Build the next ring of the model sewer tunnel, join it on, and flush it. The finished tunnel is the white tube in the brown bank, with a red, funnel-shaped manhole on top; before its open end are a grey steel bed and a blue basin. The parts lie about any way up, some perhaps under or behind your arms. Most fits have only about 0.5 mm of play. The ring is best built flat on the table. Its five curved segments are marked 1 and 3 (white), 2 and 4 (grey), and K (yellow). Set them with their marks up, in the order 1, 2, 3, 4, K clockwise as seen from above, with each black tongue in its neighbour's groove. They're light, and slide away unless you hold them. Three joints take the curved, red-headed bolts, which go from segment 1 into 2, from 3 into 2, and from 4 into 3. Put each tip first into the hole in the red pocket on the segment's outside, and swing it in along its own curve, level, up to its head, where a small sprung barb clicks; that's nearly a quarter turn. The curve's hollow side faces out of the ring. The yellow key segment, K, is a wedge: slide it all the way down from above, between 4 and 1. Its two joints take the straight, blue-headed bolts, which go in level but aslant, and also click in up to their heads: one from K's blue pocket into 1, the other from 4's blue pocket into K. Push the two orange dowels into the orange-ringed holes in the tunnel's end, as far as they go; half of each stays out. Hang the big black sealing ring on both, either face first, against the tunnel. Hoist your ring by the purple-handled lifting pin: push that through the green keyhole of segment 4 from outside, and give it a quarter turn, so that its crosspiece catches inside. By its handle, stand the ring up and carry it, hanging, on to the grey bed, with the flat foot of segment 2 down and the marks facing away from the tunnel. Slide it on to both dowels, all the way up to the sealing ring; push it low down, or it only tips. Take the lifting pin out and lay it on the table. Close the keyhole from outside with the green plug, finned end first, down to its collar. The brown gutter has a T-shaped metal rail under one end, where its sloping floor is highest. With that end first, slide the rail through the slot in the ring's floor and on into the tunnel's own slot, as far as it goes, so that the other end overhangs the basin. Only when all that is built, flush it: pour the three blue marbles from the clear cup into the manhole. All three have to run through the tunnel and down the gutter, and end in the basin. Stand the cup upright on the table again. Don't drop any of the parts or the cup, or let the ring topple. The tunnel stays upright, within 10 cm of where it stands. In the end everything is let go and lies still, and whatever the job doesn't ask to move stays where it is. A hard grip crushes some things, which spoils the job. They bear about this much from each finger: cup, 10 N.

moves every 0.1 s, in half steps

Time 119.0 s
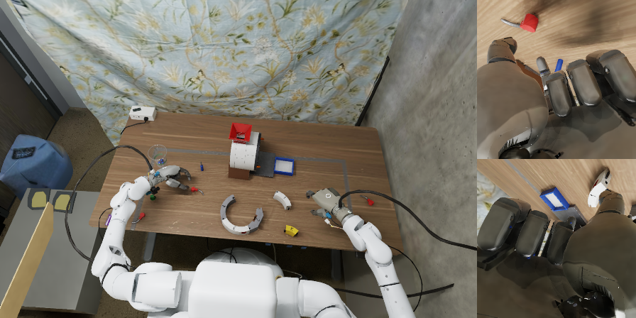C557 R581787377494597525521526406049e618743244 L440819418554583486508511599035e394759307

hold
L504502500
L504502500
hold
hold
hold
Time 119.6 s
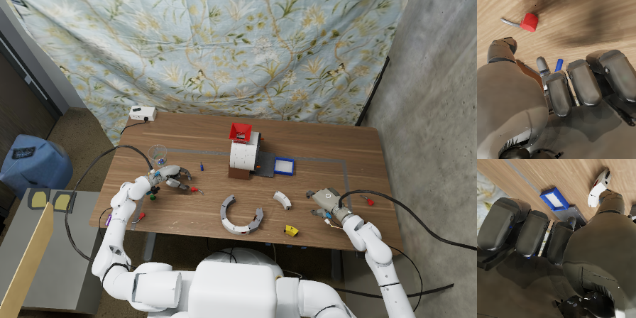C557 R581787377494597525521526406049e618743244 L440819418554583486509512599035e395760307

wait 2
L504512498
L508524498
L514536495
L514538495
L514534495
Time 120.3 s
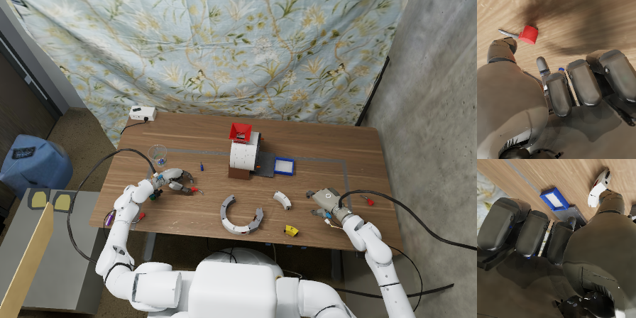C557 R581787377494597525521526406049e618743244 L443826417554583486509511599035e397761308

L508520498
L506514498
L506514500
L506516498
L506516498
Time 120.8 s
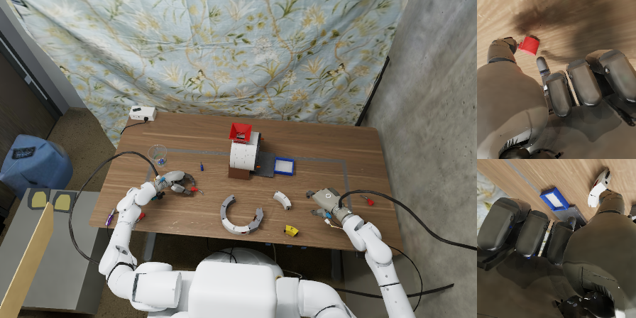C557 R581787377494597525521526406049e618743244 L444830416554583486509512599035e398763309

L504510500
L504508500
L504510500
L504512498
L504508498
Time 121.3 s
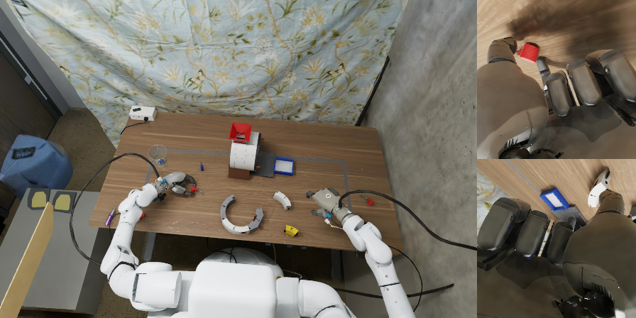C557 R581787377494597525521526406049e618743244 L445832416554583486509512599035e399763309

hold
hold
hold
L500500500500500498466
L500500500500500498466
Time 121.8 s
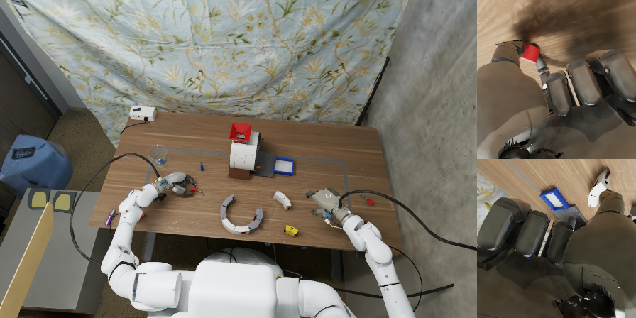C557 R581787377494597525521526406049e618743244 L445833416554583486509511599016e400764309

L498500500500500500487
L500500500500500500487
L500500500500500500487
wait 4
R486506497504494496500 L498486500
R472510496506488492500 L498472500
